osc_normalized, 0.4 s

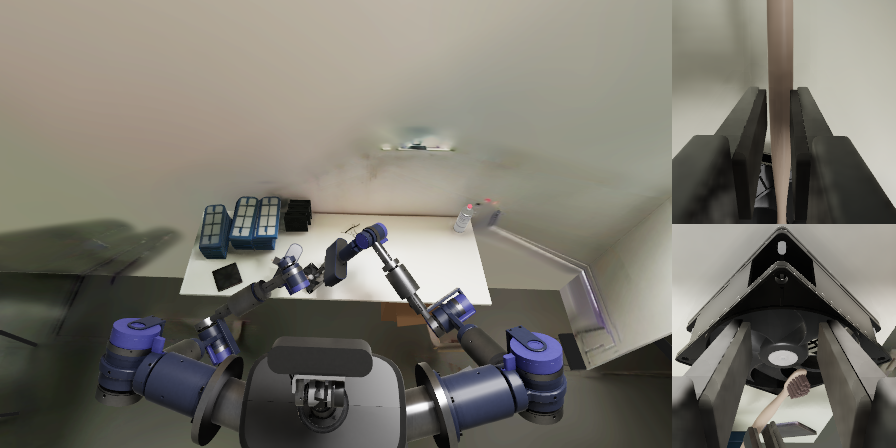R 466 71 47, 0 51 -86, -100 1 0, 29. L 484 193 61, 39 14 -91, 86 -42 31, 10. Camera -150 -33 1322, 56 3 -83, 4 -100 -1

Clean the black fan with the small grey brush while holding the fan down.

[0.000, 0.000, 0.000, 0.000, 0.000, 0.000, 0.36, 0.036, 0.095, -0.004, 0.000, 0.000, 0.000, 1.00]
